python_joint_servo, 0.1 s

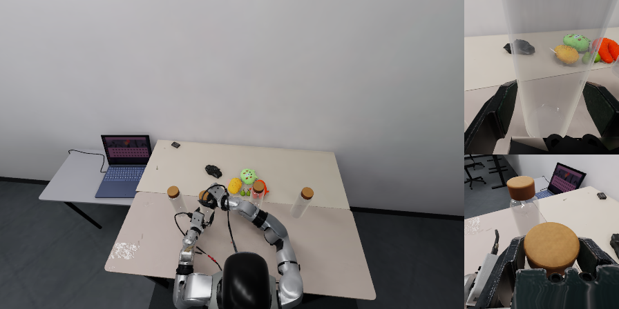R joints -83 -11 51 25 66 38 4, 344 183 206, 35 86 -37, 92 -38 -3, 49. L joints 0 23 7 -19 -21 23 -17, 335 177 82, 95 -29 -15, -29 -96 0, 63. Camera -86 37 1017, 64 3 -77, 6 -100 0
right.servo_j([-1.450, -0.199, 0.887, 0.434, 1.152, 0.655, 0.070])
right.gripper.move(0.049)
left.servo_j([0.004, 0.396, 0.116, -0.338, -0.360, 0.396, -0.299])
left.gripper.move(0.063)

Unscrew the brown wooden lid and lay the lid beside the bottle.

right.servo_j([-1.518, -0.196, 0.951, 0.642, 1.065, 0.535, 0.454])
right.gripper.move(0.006)
left.servo_j([0.004, 0.396, 0.116, -0.338, -0.361, 0.396, -0.299])
left.gripper.move(0.022)
